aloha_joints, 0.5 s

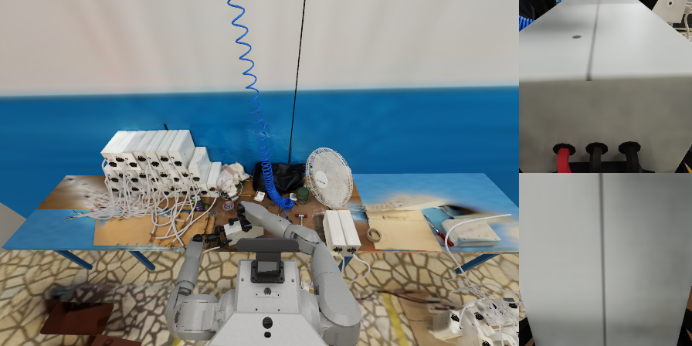R joints -56 -4 76 60 26 -35 78, 605 150 141, -1 5 -100, 95 31 0, 89. L joints 6 30 -8 -67 18 -15 72, 561 260 94, 31 -92 -23, -95 -31 -1, 89. Camera -122 2 1424, 69 3 -72, 1 -100 -3
[0.108, 0.522, -0.143, -1.163, 0.320, -0.261, 1.259, 0.99, -0.981, -0.070, 1.335, 1.053, 0.454, -0.615, 1.363, 0.99]

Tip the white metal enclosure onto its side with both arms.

[0.114, 0.518, -0.148, -1.159, 0.318, -0.260, 1.248, 0.40, -0.975, -0.065, 1.340, 1.048, 0.459, -0.615, 1.360, 0.41]
